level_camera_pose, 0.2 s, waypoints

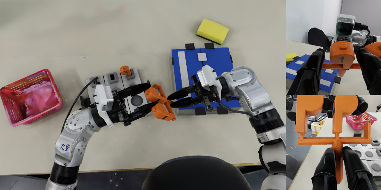R 73 510 213, -96 16 -25, -24 3 97, 14. L 13 466 211, 91 -24 34, 32 -12 -94, 39. Camera 682, 0 91 41, 100 0 0
R518627303404516475476503597014 L503617303591476534532488406039

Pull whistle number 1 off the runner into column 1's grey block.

R518628303404515475475503597000 L505617303591477533531488406000
